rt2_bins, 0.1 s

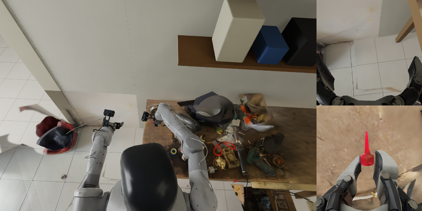R 595 -56 49, 19 17 -97, 95 -27 14, 19. L 558 245 148, 81 -11 -57, -16 -99 -4, 126. Camera -89 -23 1294, 56 -3 -83, -2 -100 3

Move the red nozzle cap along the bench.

0 127 128 128 131 130 114 255 128 128 128 128 128 128 0
